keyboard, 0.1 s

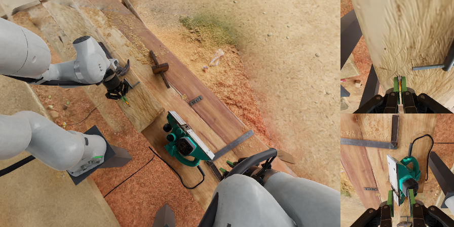R 194 581 -18, -17 97 20, -76 0 -65, 28. L -246 800 326, 22 93 -30, 78 2 63, 6. Camera 878, 0 96 29, 100 0 0

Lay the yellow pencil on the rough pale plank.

R> x1 L> x6
